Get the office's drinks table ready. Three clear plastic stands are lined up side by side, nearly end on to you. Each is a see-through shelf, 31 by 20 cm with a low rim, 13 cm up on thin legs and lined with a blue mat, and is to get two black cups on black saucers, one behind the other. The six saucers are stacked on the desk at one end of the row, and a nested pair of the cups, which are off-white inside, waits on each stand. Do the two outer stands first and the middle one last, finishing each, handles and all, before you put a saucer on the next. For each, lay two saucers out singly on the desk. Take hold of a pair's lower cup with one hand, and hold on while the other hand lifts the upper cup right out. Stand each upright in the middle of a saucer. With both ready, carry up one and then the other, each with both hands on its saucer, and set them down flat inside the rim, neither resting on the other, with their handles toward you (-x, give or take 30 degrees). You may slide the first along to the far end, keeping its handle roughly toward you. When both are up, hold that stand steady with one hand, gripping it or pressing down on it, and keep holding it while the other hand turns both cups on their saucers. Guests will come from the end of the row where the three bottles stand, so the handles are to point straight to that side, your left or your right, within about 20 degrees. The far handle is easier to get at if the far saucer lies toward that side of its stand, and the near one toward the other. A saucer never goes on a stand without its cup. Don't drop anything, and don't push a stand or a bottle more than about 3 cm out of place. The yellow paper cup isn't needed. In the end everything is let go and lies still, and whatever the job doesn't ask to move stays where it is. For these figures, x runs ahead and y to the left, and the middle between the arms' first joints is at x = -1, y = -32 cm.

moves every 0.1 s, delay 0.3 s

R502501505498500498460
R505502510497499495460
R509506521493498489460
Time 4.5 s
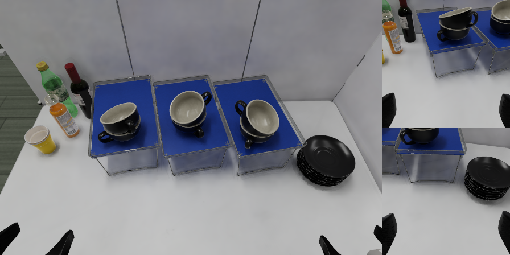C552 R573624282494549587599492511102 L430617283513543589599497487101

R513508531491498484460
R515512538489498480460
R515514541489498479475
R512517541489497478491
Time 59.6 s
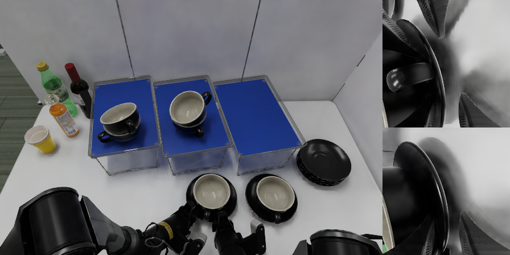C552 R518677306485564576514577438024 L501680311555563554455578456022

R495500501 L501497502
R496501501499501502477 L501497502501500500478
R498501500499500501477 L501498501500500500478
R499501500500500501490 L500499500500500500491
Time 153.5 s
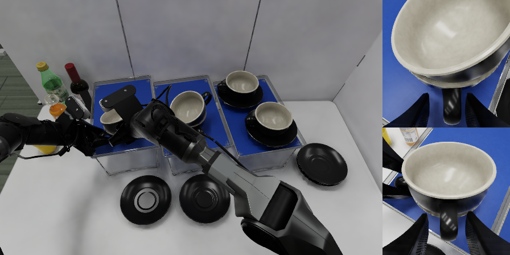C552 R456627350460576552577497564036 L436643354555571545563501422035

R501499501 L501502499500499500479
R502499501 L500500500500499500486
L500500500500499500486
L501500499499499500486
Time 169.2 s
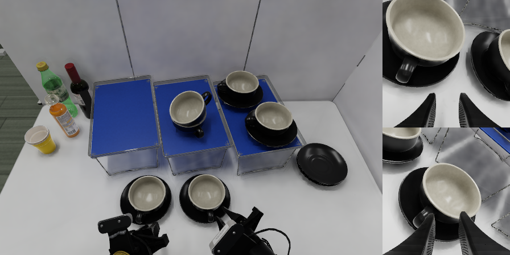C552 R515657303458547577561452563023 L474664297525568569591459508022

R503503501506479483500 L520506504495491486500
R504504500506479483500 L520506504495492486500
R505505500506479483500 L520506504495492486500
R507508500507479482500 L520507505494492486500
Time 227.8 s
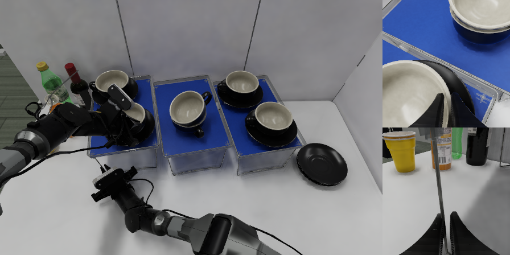C552 R427672345438519576577499563006 L460636357552571548559511420007

L496500492499522498494
L498500494499516498494
L500500496498509498494
L501500497498505498494
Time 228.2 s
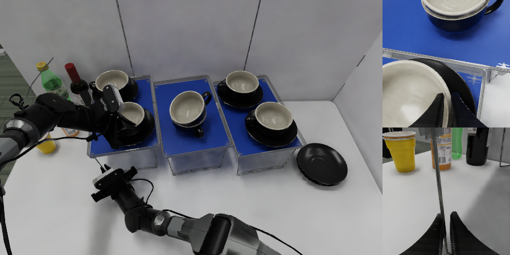C552 R427672345438519576577499563006 L458636355562571534538511408007

L502500498498502498494
L502500498
L502501498
L502500498
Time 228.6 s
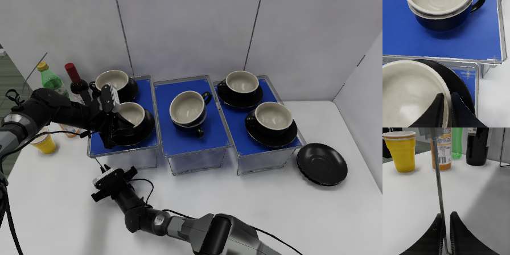C552 R427672345438519576577499563006 L457636355566570527528511405007

L502500498499501499516
L502500499499501499516
L502500499499500499512
L501498500
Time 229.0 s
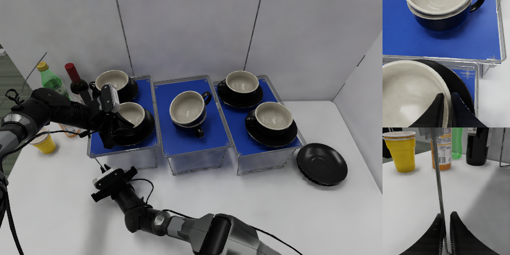C552 R427672345438519576577499563006 L457636355566570527528510405008

L501497500
L501497500
L501498500
L498491499
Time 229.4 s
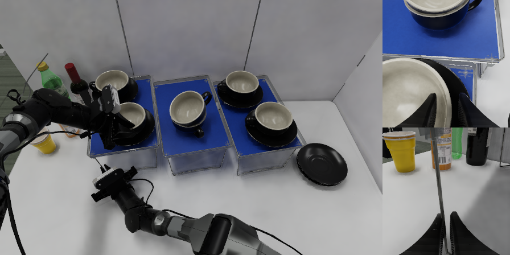C552 R427672345438519576577499563006 L457637354566570525528509404021

L496485498
L494476497
L492470496
L493478496
L495487496
L497496497
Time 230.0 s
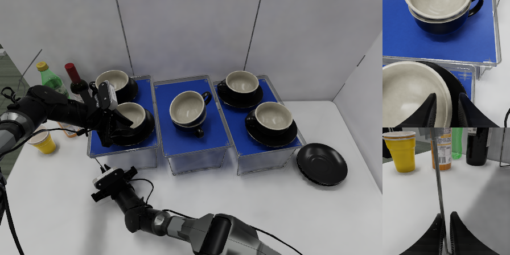C552 R427672345438519576577499563006 L456631354567569526529508405021

L498498498
L498498499
L498498499
L498498499
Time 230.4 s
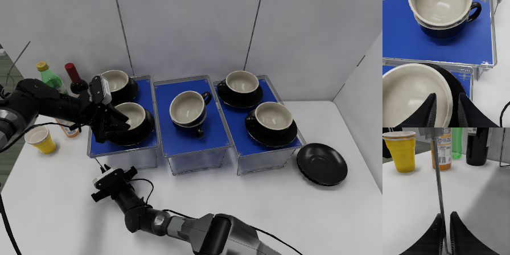C552 R427672345438519576577499563006 L455629353567569526529508405021

L499499500
hold
hold
hold
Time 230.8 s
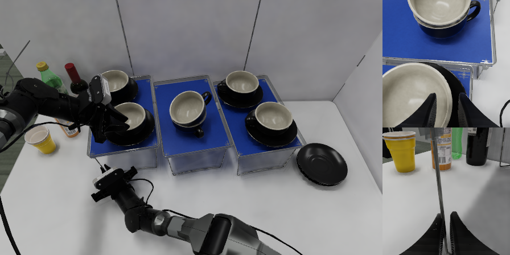C552 R427672345438519576577499563006 L454628353567570526529509405021

R500500500500500500525
R500500499500500500525
R501501500500501500517
R503501503
R504500506
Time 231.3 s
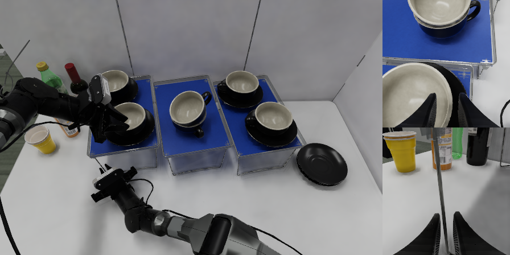C552 R426672344438519576577499564020 L454628353566570526529509405021

R504500506
R503500504
R505499500 L499499498
R507499497 L499498497500498500500
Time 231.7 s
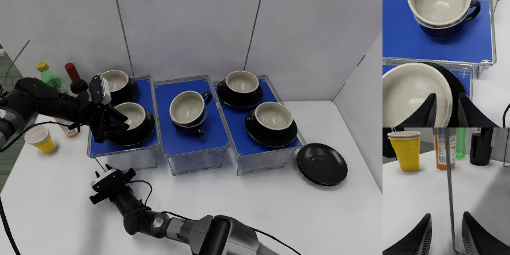C552 R426672343437519575577499564029 L454628353566570526529509405021

R514497489 L497495492499494501500
R519492482499501501500 L495493488498491501500
R527485481498504505500 L493494486497488501500
R532481480496507508500 L492495486498487501500
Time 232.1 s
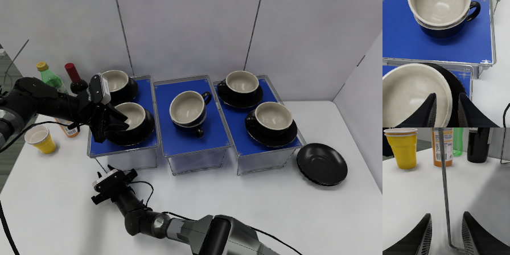C552 R429674343439521576578498563029 L454627352566570527529509405021

R524483486497506508500 L494498490498490500500
R527484490495509509485 L494499491498490500500
R534486492493511510485 L494500491498490500500
R534488493493512510492 L494500491499491501500
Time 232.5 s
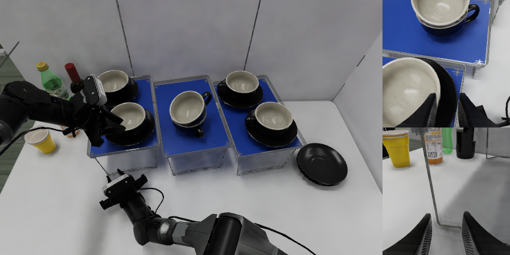C552 R437671338442521579581503559029 L453624348563571532538507408021

R537489492492513511500 L493500491499490501500
R540490492492513512500 L493500490498489501500
R537492492493512511500 L493501491498490500500
R538493492493512512500 L493501491499490500500
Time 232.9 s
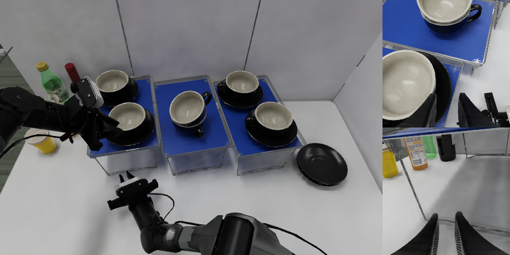C552 R448666336451521584587516547015 L452622344559572537547507412021

R541494492493513512500 L493501490499490500500
R537494492493512510500 L494501491499491501500
R540495493493513511500 L493501490499490501500
R542496494493513511500 L492502490499489501500
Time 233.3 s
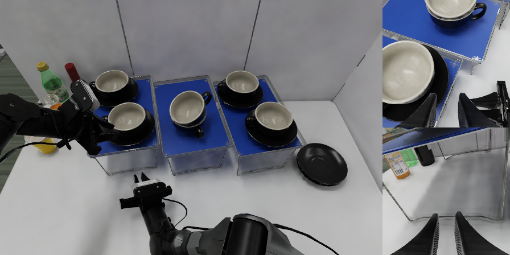C552 R459665334459523588590527534015 L450621341555572541555506417021

R539497494494512511500 L494502490499490500500
R541497495493513511500 L495502490499491500500
R543497496493513511500 L495502489499491500500
R540498496494512510500 L495502490499491500500
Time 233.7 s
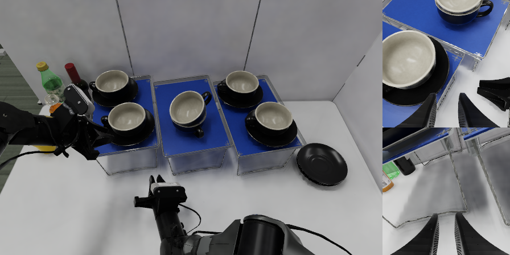C552 R472663332469526592590540519015 L448620337550573546564505423021

R541499498494513511500 L495502490499491500500
R544499498494514511500 L494502490499490500500
R542499499495513510500 L495502490499491500500
R545500501495514511500 L494503490499491500500
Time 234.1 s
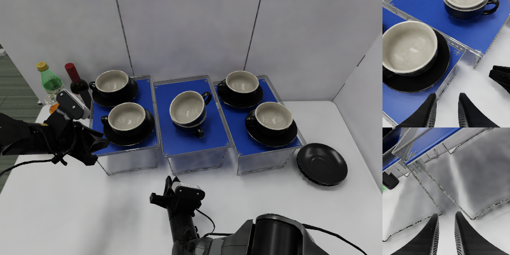C552 R486663331480530593585552502015 L446620333545574550571504430021

R547500501495514511500 L494503489499490500500
R545500501495513510500 L494503490500491500500
R546500501496514510500 L493502490500491500500
R547501500495515511500 L493502489500491500500
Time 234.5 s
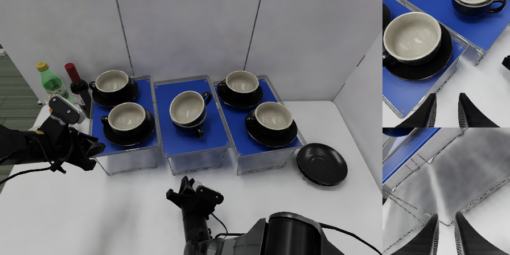C552 R497662330488533594579560488015 L444619330540574553577504436021

R544502500496514510500 L493502490500491500500
R545502500496514511500 L493503490500491500500
R547503499495515511500 L493503490500490500500
R544504499495514510500 L493503490500491500500
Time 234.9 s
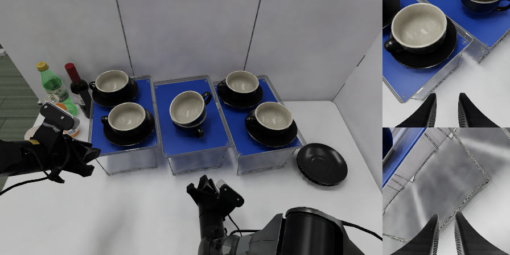C552 R513662331500537593567569472015 L442619326534575557584503445021

R545505498494514510500 L492503490500490500500
R546506498494514511500 L492503489500490499500
R542506498495513510500 L493503491500491499500
R543506498495514510500 L492503490500491499500
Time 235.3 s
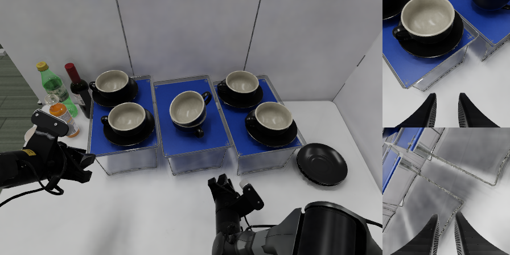C552 R524662331508540591555574462015 L440619322529575559588503453021

R545506498495515511500 L492503489501491500500
R541505498495513510500 L493503490501492500500
R543506498495514510500 L492503490501491500500
R544506498495514511500 L491503490500491499500
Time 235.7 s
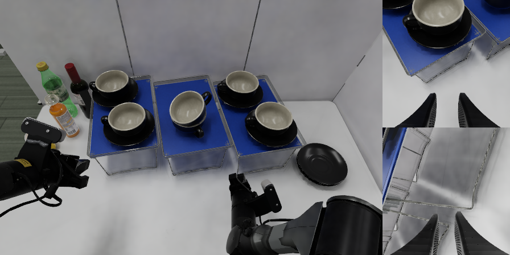C552 R539662331518546587537579451015 L437619318523575562593502463021

R539506497495513510500 L492503491500491499500
R539507497495513510500 L493503492500493500500
R540507497495513511500 L494505492500494500500
R537507497496512510500 L495505493500495500500
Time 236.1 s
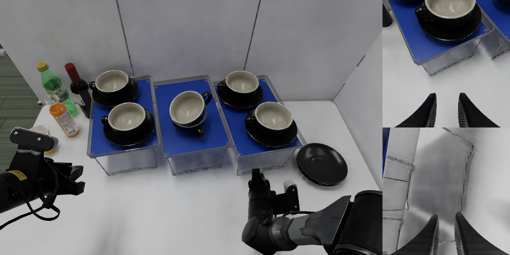C552 R553663331526552581518580443015 L434619314517574564596501473021

R538507497496512510500 L497505496
R539507497496513511500 L499504498
R535507496496511509500 L500504499
R535507495496512510500 L500504499
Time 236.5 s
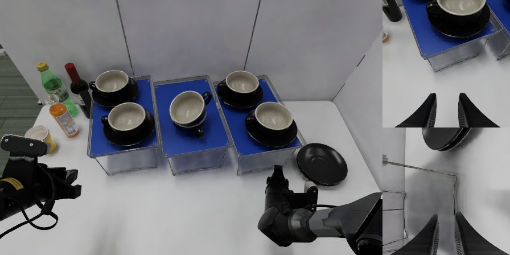C552 R564664332532557576502580440015 L432619312513574566598501479021

R534507495496511510500 L500504499
R533507495496511510500 L500504499
R521507495497507507500 L500503500
R517506495497505506500
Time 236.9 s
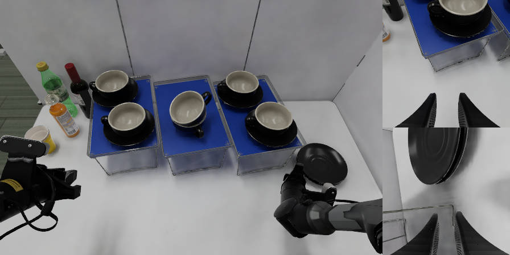C552 R577665332537562569484578439015 L432619312513574566598501480021

R515506495497505505500
R515505495497505505500
R512505496498504504500
R510504497498503504500
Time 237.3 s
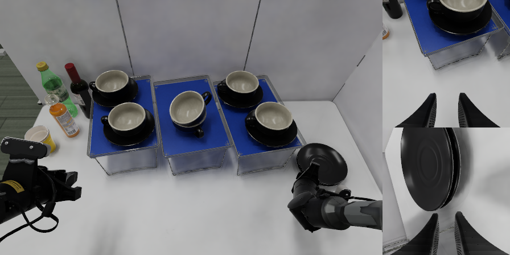C552 R586666331539567564470574440015 L432620311513575565598501479021

R508503498499502504500
R506502499499502504500
R506502499499502503500
R506502499499502503500
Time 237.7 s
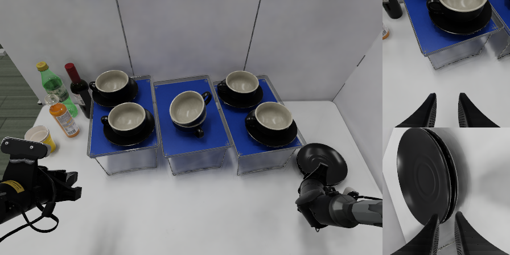C552 R590667330540569560464572441015 L432620312513575565598501479021

R504501499
hold
hold
hold
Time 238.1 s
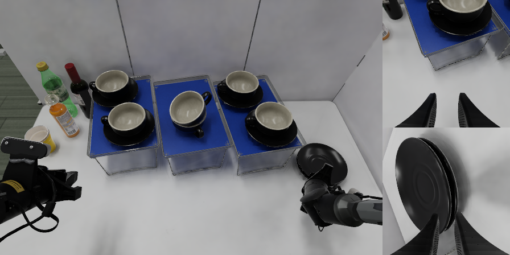C552 R592668330540570559461571442015 L432620312513574566598501479021

hold
R500504503
R502506505
R505511509
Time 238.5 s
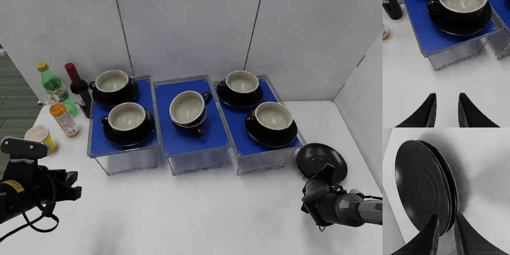C552 R592668329540571559460571442015 L432620312513574566598501479021

R506515511
R506515510
R506513509
R504508505
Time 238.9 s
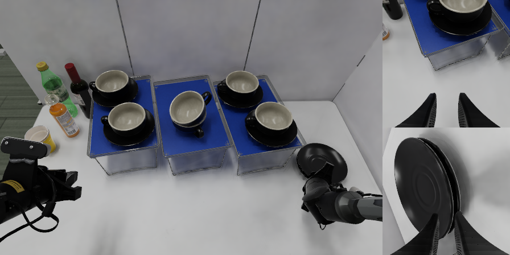C552 R594670332539571559461571441015 L432620312513574566598501479021

R503505502
R501503500
R501503500
R501503500
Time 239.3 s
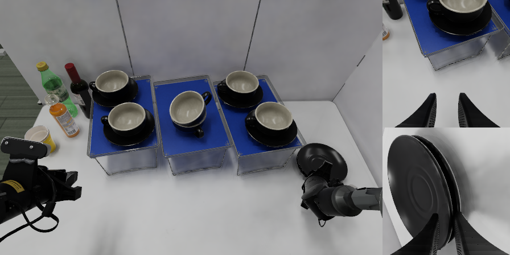C552 R595672334538571559461570441015 L432620312513574566598501479021

R501502500
R501501499500501500486
R501500500501500500486
hold
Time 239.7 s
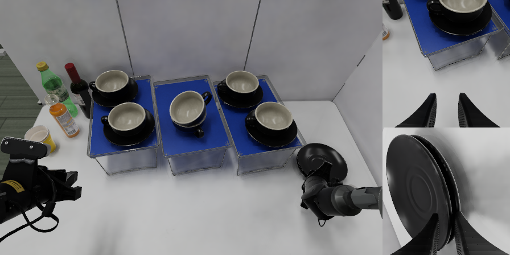C552 R595673334538571559460570441015 L432620312513574566598501479021

R502501499
R502500498
R501494497503500497497
R500487495506501495497
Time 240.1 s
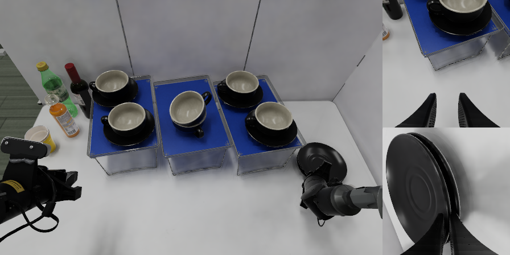C552 R594673335538571560460570441005 L432620312513574566598501479021

R498477494512501492497
R497467495517500489497
R498470498515501492497
R500476502512501494497
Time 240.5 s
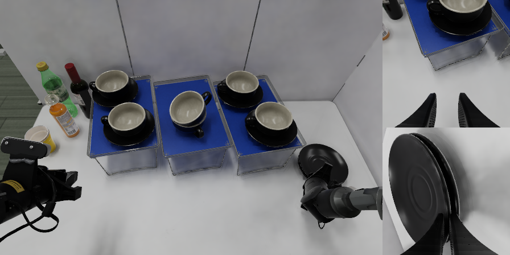C552 R594672333541568561463574443004 L432620312513574566598501479021

R500483504508500497498
R500487503505500498498
R500489503504500498498
R500489504504500498498
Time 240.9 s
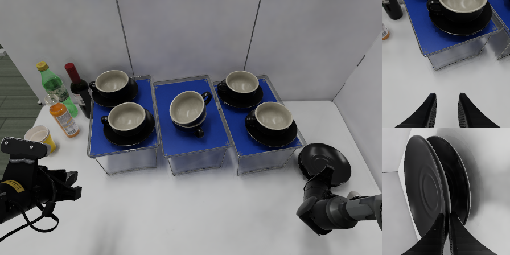C552 R594667331545558568468581451004 L432620312513574566598501479021

R500490504504500498498
R500491503503500499498
R500494502
R500497501
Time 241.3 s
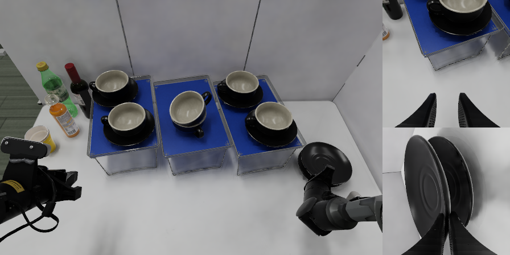C552 R594665331546557568468582453004 L432620312513574566598501479021

hold
hold
hold
R502497496499498501498
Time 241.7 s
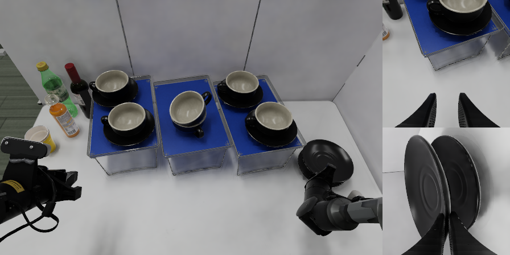C552 R594664332546556569469583454004 L432620312513574566598501479021

R504495491497496502498
R506493478493490504498
R507493467489485506498
R504497471489487506498
R497497468488484505498
R494495464488482506498
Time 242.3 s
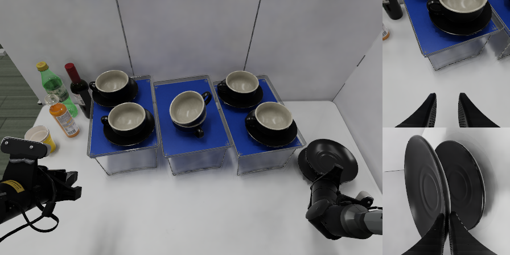C552 R597660327539559571469581450004 L432620312513574566598501479021

R493496468489484505498
R483498468489482504498
R475497467488480504498
R478499474490484504498
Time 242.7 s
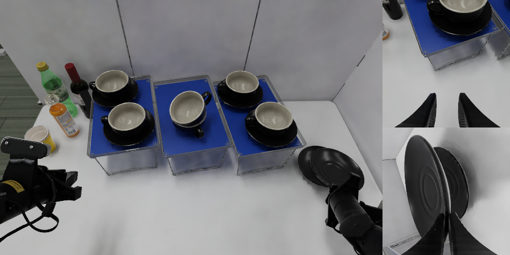C552 R597656317524567570472574439004 L432620312513574566598501479021

R471501476490482504498
R466499478491481504498
R470498483493484503498
R466500485494483503498
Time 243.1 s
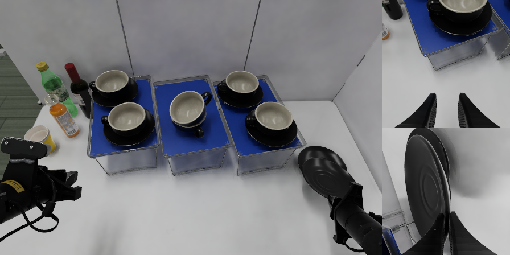C552 R590654310509573568482568429004 L432620312513574566598501479021

R461499488495481504498
R465499491495484504498
R462500490495483505498
R459500491496483505498
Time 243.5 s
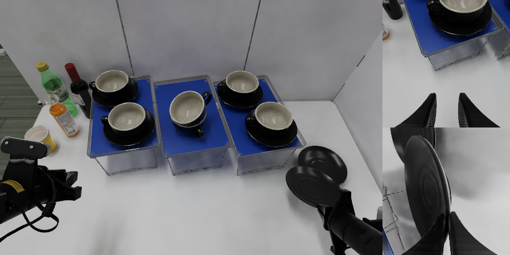C552 R581654306497576565493565424004 L432620312513574566598501479021

R462500493497484505498
R460501493497485505498
R459502492497485505498
R456503492497485506498
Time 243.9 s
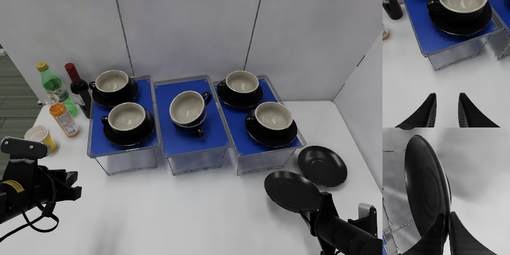C552 R567654303480577560509563422004 L432620312513574566598501479021

R457506494498487505498
R456508495498488505498
R456509495498490505498
R468508496498493503498
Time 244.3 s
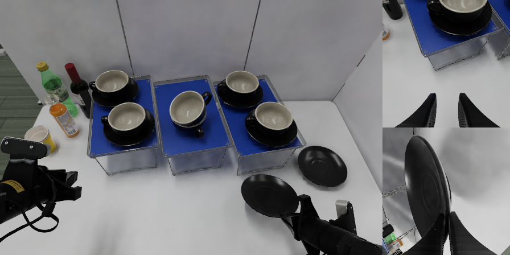C552 R555654301467576556519563425004 L432620312513574566598501479021

R468510497499495502498
R465512498500496501498
R459512499501496501498
R469509500
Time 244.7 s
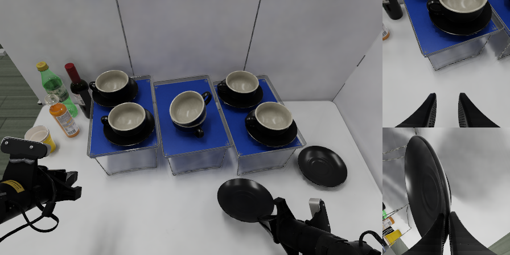C552 R542656300457575551526564428004 L432620312513574566598501479021

R468507503503500500498
R463506505505500500498
R456507506507500499498
R465505505505500500498
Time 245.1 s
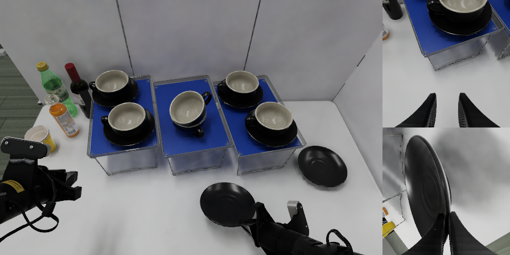C552 R531660300455574550530566431004 L432620312513574566598501479021

R465506505505501500498
R463508504505502499498
R457510504506502499498
R467507503505502499498
